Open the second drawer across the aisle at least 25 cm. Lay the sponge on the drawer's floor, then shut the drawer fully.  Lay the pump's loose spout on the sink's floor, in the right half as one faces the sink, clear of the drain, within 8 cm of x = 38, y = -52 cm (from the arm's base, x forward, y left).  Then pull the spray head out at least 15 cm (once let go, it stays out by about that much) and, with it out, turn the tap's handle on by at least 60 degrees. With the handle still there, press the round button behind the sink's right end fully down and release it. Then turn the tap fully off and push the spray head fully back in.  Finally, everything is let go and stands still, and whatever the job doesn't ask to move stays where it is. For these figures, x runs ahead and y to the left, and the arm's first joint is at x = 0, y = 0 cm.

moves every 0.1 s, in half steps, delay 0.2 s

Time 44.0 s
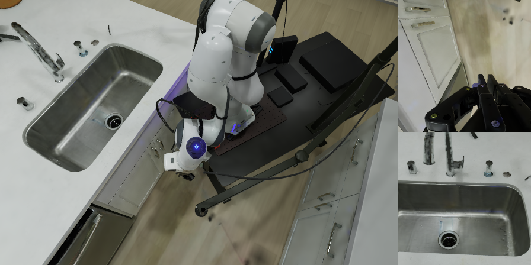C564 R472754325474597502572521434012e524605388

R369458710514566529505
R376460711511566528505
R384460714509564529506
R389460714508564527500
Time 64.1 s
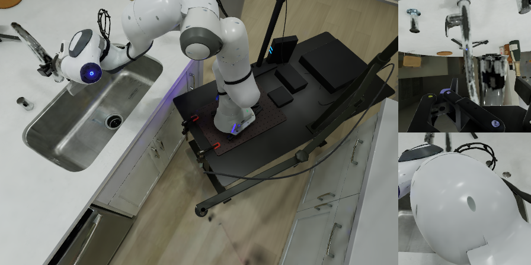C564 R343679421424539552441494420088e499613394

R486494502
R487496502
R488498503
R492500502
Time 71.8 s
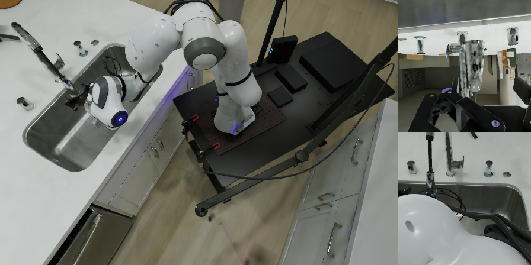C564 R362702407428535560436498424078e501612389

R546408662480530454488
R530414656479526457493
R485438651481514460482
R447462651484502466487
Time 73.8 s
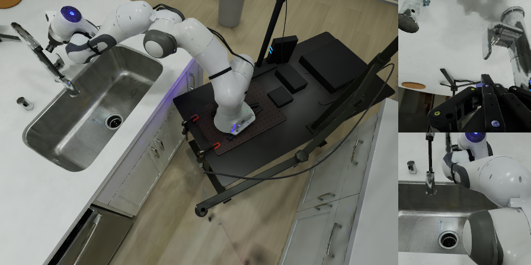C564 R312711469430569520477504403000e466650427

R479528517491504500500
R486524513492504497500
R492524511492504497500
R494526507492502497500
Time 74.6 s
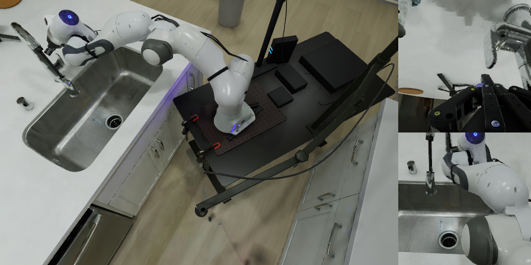C564 R307718470431570517476501403000e462662428

R500488504
R502492499
R503498496
R503502496
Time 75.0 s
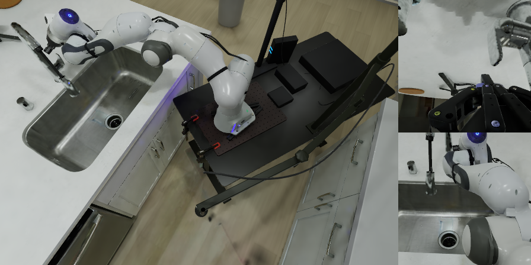C564 R306716472430569518475500403000e462664429

R504502498
R504502498
R504502498
R504502498
R504502498
R504502498
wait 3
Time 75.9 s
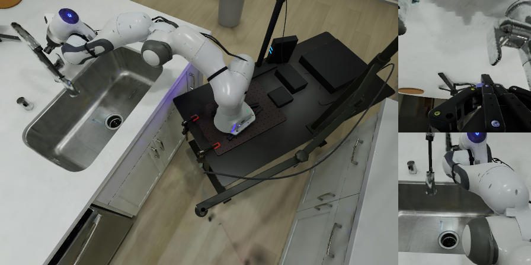C564 R306717471430570517476500403000e462664429

R502496499
R502496499
R502496499
R508504498
R514514498
R521520497
R526522499
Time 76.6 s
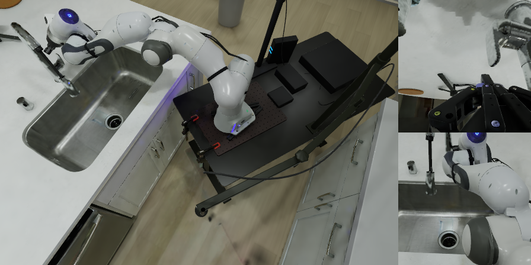C564 R306717471431570517476500403000e462663429

R533516495
R538510491
R543504488
R548506484
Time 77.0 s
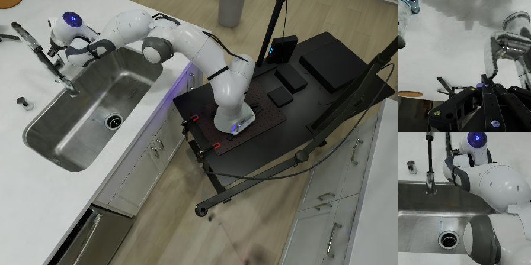C564 R309720470430570516477500403000e463659429

R551512482
R553516481
R553522481
R553526481
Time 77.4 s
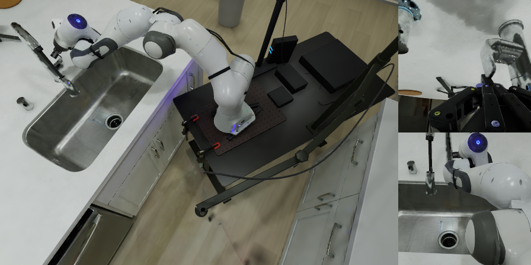C564 R314720467430569516478500403000e466652429

R551532482
R549536486
R541540489
R536544492
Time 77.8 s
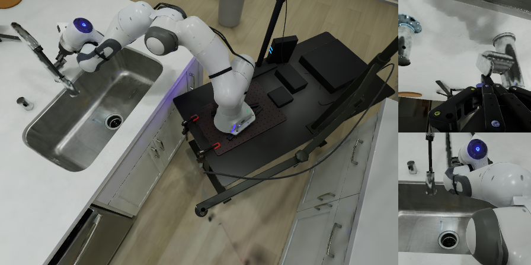C564 R319723464430569516478500402000e469647428

R527534496
R519524502
R511516504
R507510506
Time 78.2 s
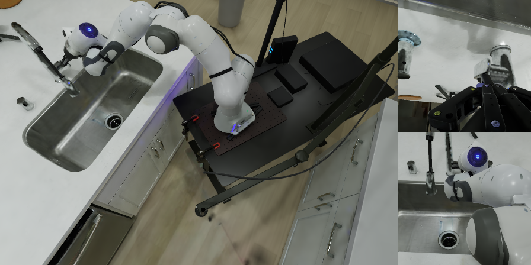C564 R323727462430570516478500402000e470645428

R504506505
R502506504
R502480510498508501500
R502452519496510502500
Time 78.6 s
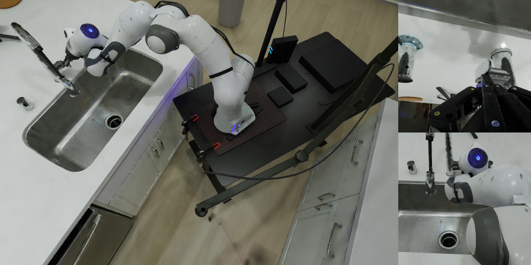C564 R324728463431570517477500403000e470644428

R512448545494516501500
R520450566488522499500
R527460580486526498500
R531472589483528497500e512486507
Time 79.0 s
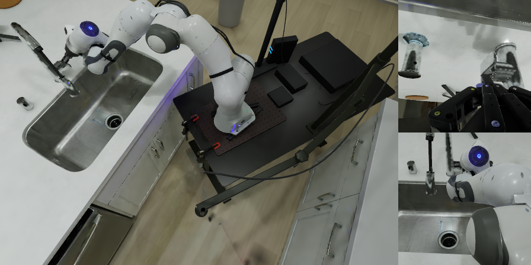C564 R325724466431569519472498404000e471643428

R530480592483530497500e510492506
R527484585481530498500
R522484580482528500500
R519482582480530500500
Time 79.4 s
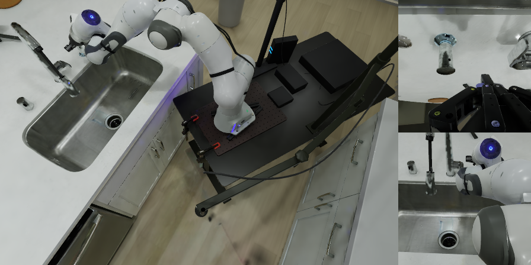C564 R332720483435572526456492411000e474640429

R514482582480530500500
R512490585480532500500
R510500586478534501500
R502504570481528502500
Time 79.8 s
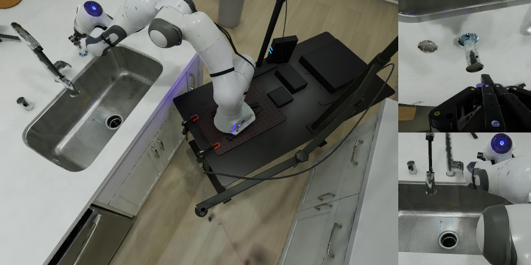C564 R337719495440574530442486420000e475640431

R495522569479530503500
R489538571478534504500
R481538558480528505500
R477548559481528507500
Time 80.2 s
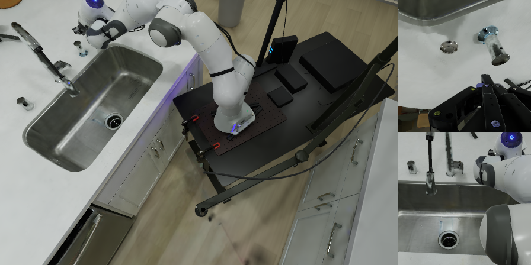C564 R342720506446577533430480432000e474642433

R474554557481530507500
R474550548483526506500
R471550542485522505500
R469548532485518505500
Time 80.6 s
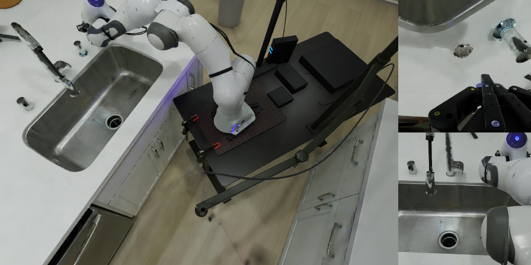C564 R344726514450579535421475444000e472646435

R468544526487516506500
R469540523489514505500
R472534520491510504500
R473524513491506504500
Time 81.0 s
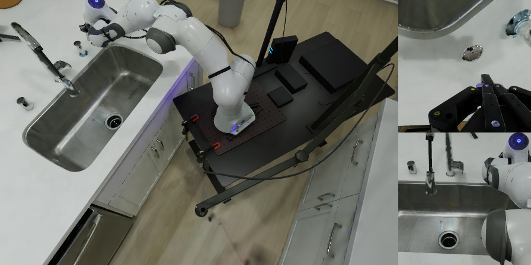C564 R344732519453581536416472453000e470653437

R472522507494504505500
R473520504494502505500
R475524503495502504500
R477526502495500504500
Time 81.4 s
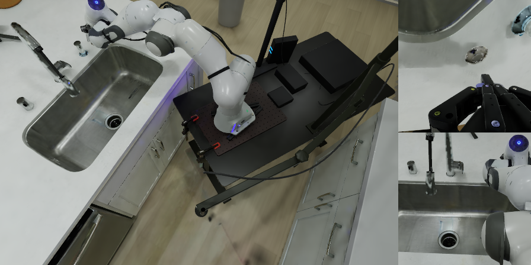C564 R344736521454581536415471457000e468657438

R477526502495500504500
R477520502495500504500
R475514503495500504500
R475508503495500504500
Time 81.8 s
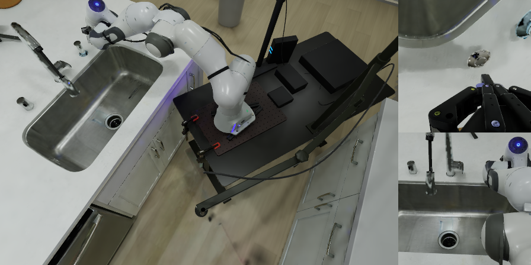C564 R344739521454581536414471457000e468658438

R477506502495500504500
R478506501495500504500
R480508500495500504500
R479504503
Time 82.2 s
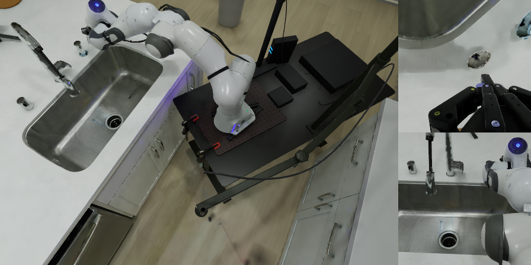C564 R343740522454582536414470458000e467660438

R479494503
R482484504
R487480502
R494484501
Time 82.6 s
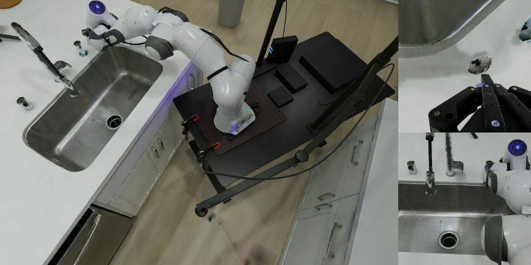C564 R342742522454582535414469459000e467663439

R499492498
hold
R504502498
R503502496
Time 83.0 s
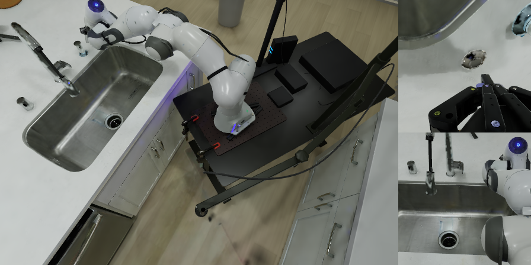C564 R340740522452581535415468458000e467664439

R503502496
R503502496
R504502498
R504502498
R504502498
R504502498
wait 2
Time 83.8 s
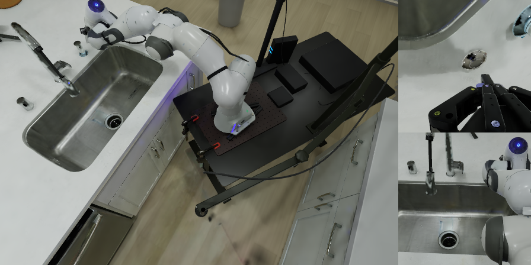C564 R340740522453581534415468458000e467664439

R502496499
R502496499
R502496499
R503506496
R504516494
R503518492
R501518493
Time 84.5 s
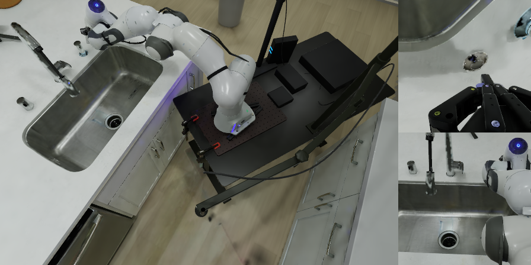C564 R341741522453581534415468458000e467664439

R497518495
R496516495
R494518496
R493518499
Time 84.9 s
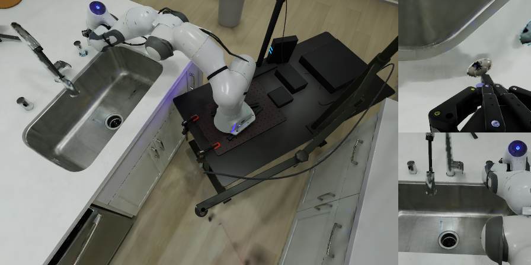C564 R342744521454582534415469458000e467664439

R491518500
R489514501
R489512501
R489512501
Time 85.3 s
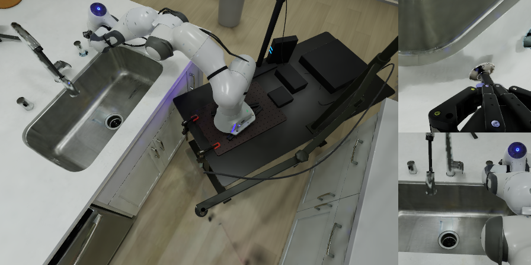C564 R342745521454582533415469458000e467664439

R489512501
R489512501
R489512501
R491512500
R494512501
R496512500
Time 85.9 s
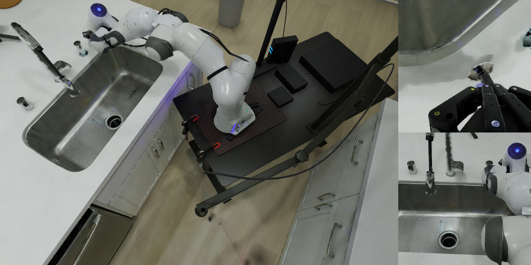C564 R342746521453581534415468458000e466664439

R496510500
R496508500
R496506500
R497506499
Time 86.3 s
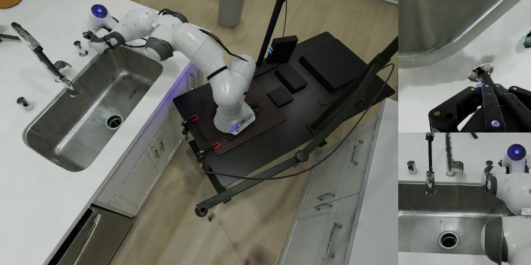C564 R341746521452581534415468458000e466665439

R498506501
R500506500
R502506499
R504506500
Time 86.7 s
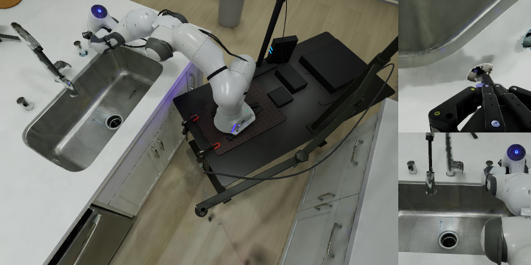C564 R340746521452581535415468457000e466665439

R504506500
R504506500
R504506500
R506476499
R507446497
R515436471504492498500
R524428444508480498500
R530434442510480498500
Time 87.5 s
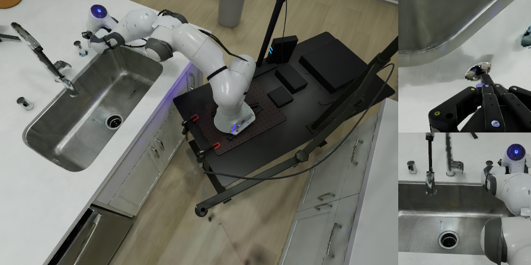C564 R340744520451580535416467457000e466664438

R542446425514472496500
R549456413518466496500
R551464416515466495500
R550468405518464496500
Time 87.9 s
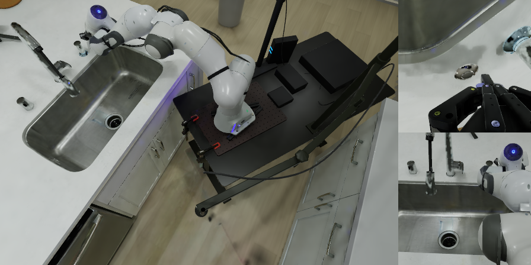C564 R340741512447578534421469447000e468657436

R547468398520460495500
R543464409518464496500
R534464404519462498500
R527462403521460497500
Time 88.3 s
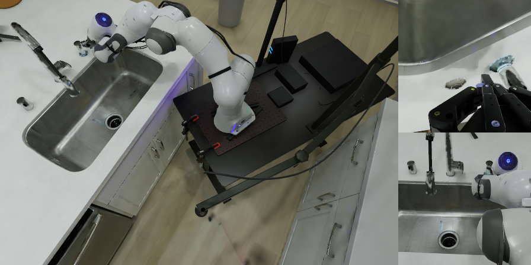C564 R342742502443576531429474435000e470650434

R523462412521464497500
R513462410521464497500
R502460406522462499500
R497460409522464499500
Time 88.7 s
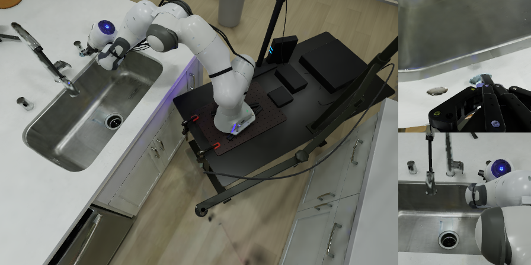C564 R342742488439574527441481421000e471646431

R490460405522462499500
R488462404524462500500
R488460408522462500500
R480468412522462500500
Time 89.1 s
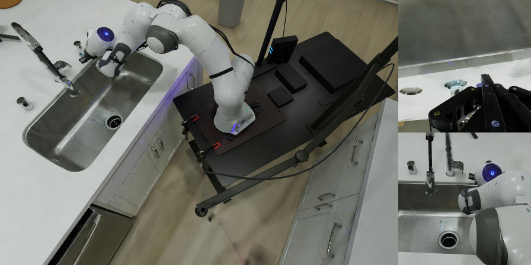C564 R338742475435572523455488412000e470645429

R473474415522462500500
R478476435521470501500
R474488459516478501500
R467498482512484503500
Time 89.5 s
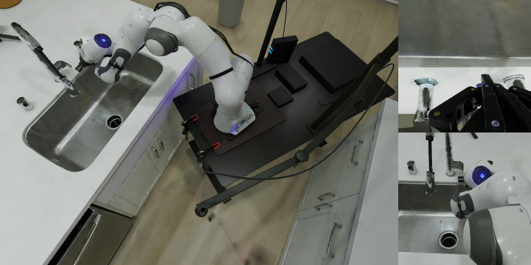C564 R334742464433571519467494406000e469645426

R472492498511488504500
R478486504509490505500
R484458503508492503500
R487430502508492503500
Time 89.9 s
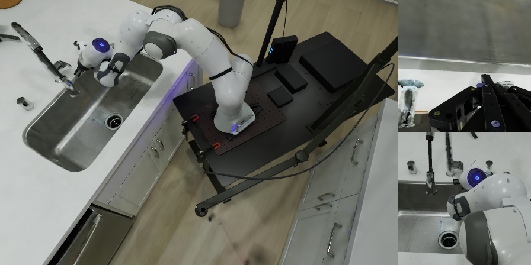C564 R332745460432571518472497404000e467648425

R489410501506492504500
R494400501507492501500
R495398504506494499500
R494398507505494497500
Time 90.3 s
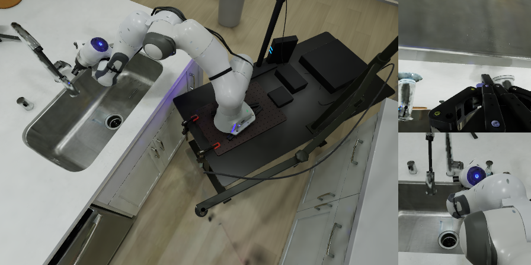C564 R328740461430569518473497404000e467648426

R485400511506494499500
R476398516507494501500
R471404518508494503500
R469412519508494503500
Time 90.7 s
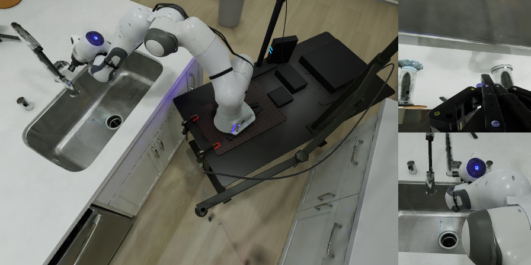C564 R327735462432571517473497404000e469646426

R473426517508492503500
R474436515506492504500
R474442515506494504500
R472448515506494504500
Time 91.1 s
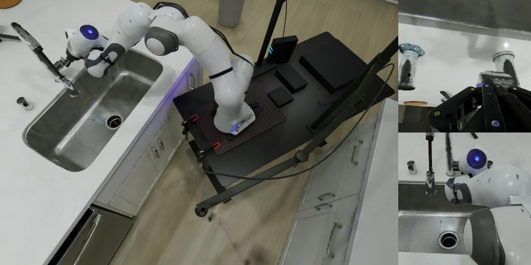C564 R325730463432571518473498404000e469645427

R472452515506494504500
R476458514506494504500
R481460511506494504500
R486464509506494504500
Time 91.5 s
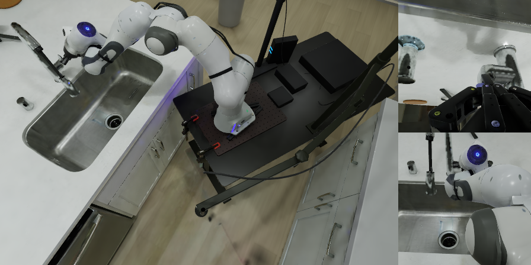C564 R322727464432571517473498404000e469646428

R490466507505494502500
R492466506505494502500
R492468506507494501500
R494468505505496502500
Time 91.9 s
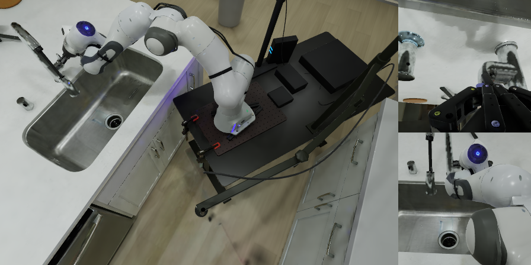C564 R321727465431571517474498404000e468647428

R495474503
R495474503
R495474503
R495474503
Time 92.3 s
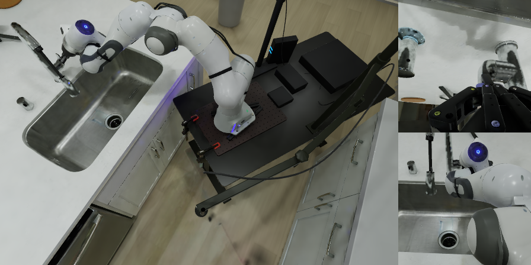C564 R321726465432571517475499403000e469647429

R495474503
R495474503
R495474503
R495474504
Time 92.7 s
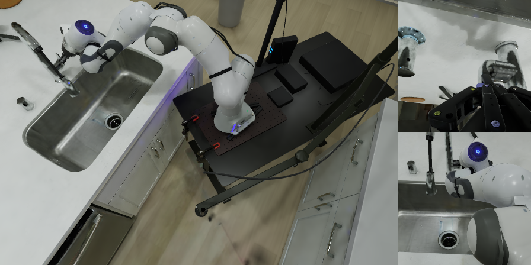C564 R321726465432571517475500403000e469647428

R495474504
R495474504
R523468492
R549462481504502503500
R595442471504512498514
R640434465505522491507
R682428463504538480514
R710418467503550474506
R730414471502558471519
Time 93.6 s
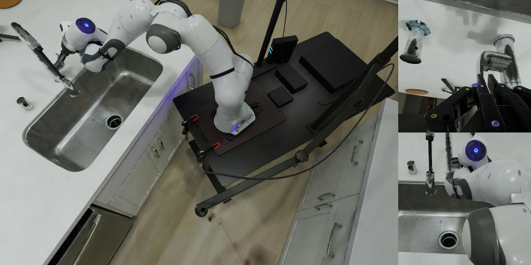C564 R326717463431569523473504404011e473638423

R739416473500562471511
R730438444498560481526
R716462413498556492516
R664508369499538507529
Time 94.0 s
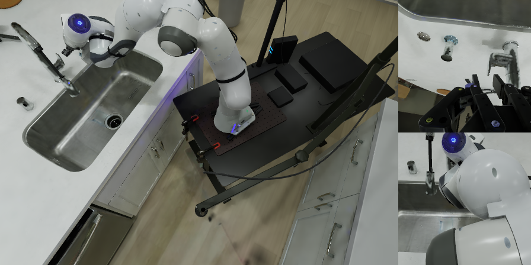C564 R348700460447573543452517414029e487620405

R617542336500524518519
R571574323499508527522
R541590324501500530512
R523594328503496534521
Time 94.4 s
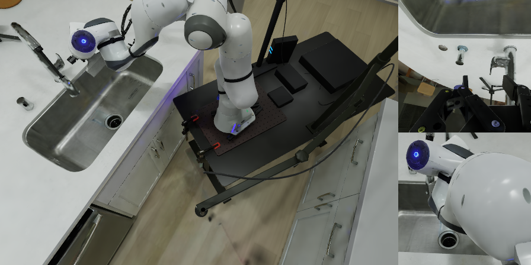C564 R365695438450567555438517423059e504610400

R512592333504494536512
R493588359507494543518
R479584386508494549509
R461572459507496552508
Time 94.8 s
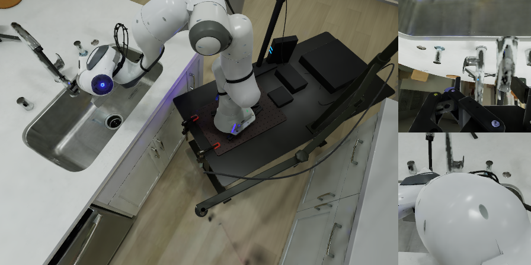C564 R364702414436554555440510420079e503610395

R444558518505496553500
R434550558503498539500
R432550572499500525500
R442548565497502512500
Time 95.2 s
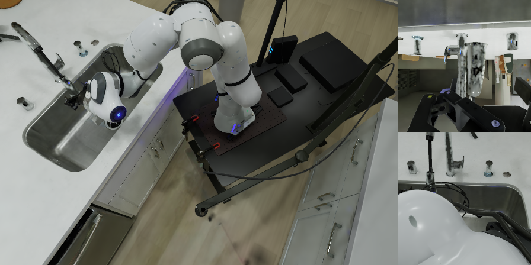C564 R354709406421529554443499418088e494616386

R453544551495502504500
R477542531494502501500
R494540516492500497500
R508538507491500495500
